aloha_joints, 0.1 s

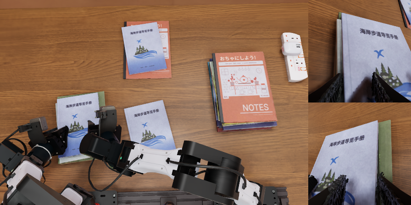R joints 72 122 71 6 30 58, 248 220 63, 68 45 -58, 22 -88 -43, 36. L joints 52 76 18 -8 49 29, 230 339 51, 76 -25 -60, 3 -91 41, 35. Camera 32 35 897, 32 -1 -95, -3 -100 0
[0.907, 1.318, 0.310, -0.147, 0.859, 0.500, 0.39, 1.255, 2.130, 1.235, 0.104, 0.529, 1.006, 0.40]

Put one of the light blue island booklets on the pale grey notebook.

[0.897, 1.325, 0.305, -0.149, 0.925, 0.515, 0.38, 1.280, 2.140, 1.229, 0.117, 0.534, 1.011, 0.39]
